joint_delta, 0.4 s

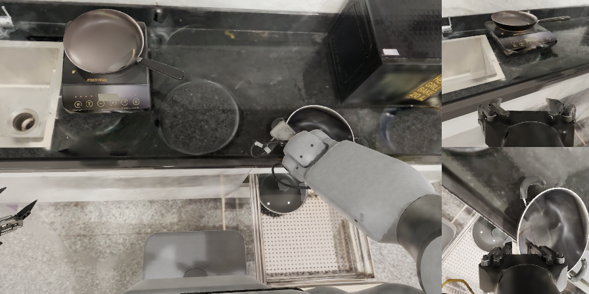R joints -77 -79 31 128 129 -32 3, 380 -303 75, 24 -29 -93, 60 -71 37, 23. L joints 137 -51 -110 -123 -55 32 49, 290 443 92, 73 -32 -61, -38 -93 3, 88. Camera 152 2 846, 33 -10 -94, -4 -100 9

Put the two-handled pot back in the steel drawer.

R484503498497498512510499
